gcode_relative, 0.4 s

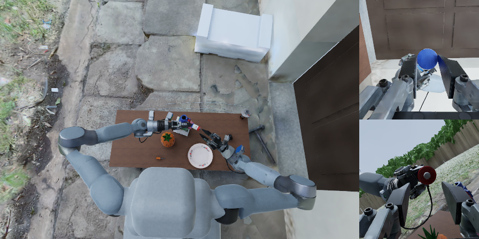R 352 -155 439, 53 81 23, 78 -36 -51, 41. L 392 -86 449, 7 -100 -2, -2 -2 100, 25. Camera 70 -38 1529, 31 1 -95, 3 -100 0

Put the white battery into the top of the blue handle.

T1 G91 G1 X-0.3 Y0.3 Z0.3 A0.0 B0.0 C0.0 S42.2
T2 G91 G1 X6.2 Y3.8 Z6.1 A6.6 B-4.6 C-1.3 S14.2
